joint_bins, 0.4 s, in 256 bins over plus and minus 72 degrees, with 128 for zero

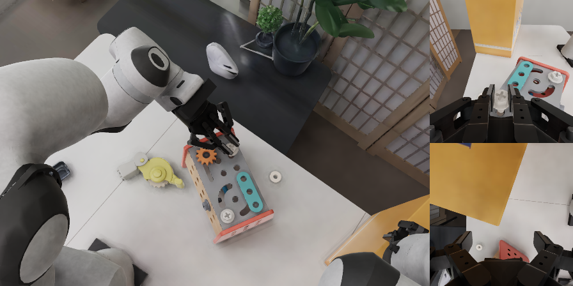R joints 1 -46 -1 -152 -1 111 45, 329 -231 354, 8 0 -100, -100 -2 -8, 85. L joints 18 -2 -7 -143 -58 106 96, 413 125 228, -6 -84 -53, -100 7 0, 19. Camera 160 0 1019, 28 18 -94, 54 -84 0

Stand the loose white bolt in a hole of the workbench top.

128 128 128 128 128 128 128 255 128 130 128 128 127 130 130 0
